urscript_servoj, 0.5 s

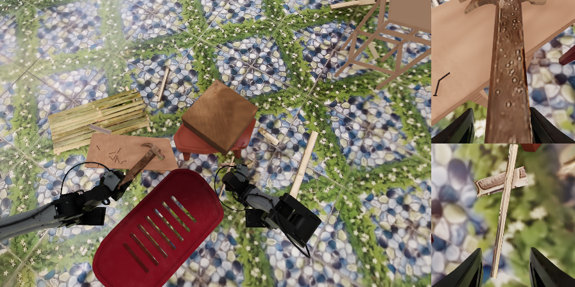R joints 50 85 16 1 11 59, 175 -266 115, 38 18 -91, -14 -96 -25, 44. L joints -65 53 19 -12 -21 -18, 163 215 237, 60 -44 -67, -61 -79 -3, 51. Camera 57 -181 1199, 27 0 -96, 1 -100 0
servoj([0.8688, 1.4761, 0.2848, 0.0196, 0.1851, 1.0235]) # right
rq_move(140) # right
servoj([-1.1412, 0.9301, 0.3346, -0.2077, -0.3738, -0.3188]) # left
rq_move(122) # left

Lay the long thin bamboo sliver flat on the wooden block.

servoj([0.9126, 1.6252, 0.3306, 0.0969, 0.2971, 1.1788]) # right
rq_move(141) # right
servoj([-1.1782, 0.8205, 0.4725, -0.4228, -0.3950, -0.3496]) # left
rq_move(119) # left
